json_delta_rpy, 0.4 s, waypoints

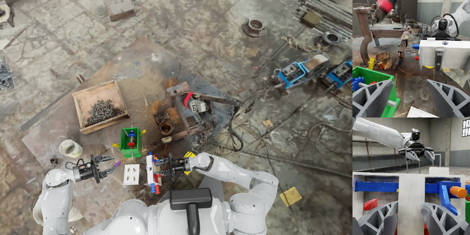R 223 144 170, -8 100 -3, 99 7 -8, 32. L 256 358 219, 31 -89 -34, -94 -34 1, 44. Camera 51 39 1213, 41 -2 -91, -5 -100 -1

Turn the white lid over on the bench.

{"right": {"position": {"x": -21.2, "y": 18.1, "z": -22.3}, "rotation": {"roll": -34.3, "pitch": -1.1, "yaw": -5.4}, "grip": 0.00}, "left": {"position": {"x": 4.6, "y": 17.7, "z": 1.0}, "rotation": {"roll": 2.6, "pitch": 0.5, "yaw": 1.5}, "grip": 0.57}}
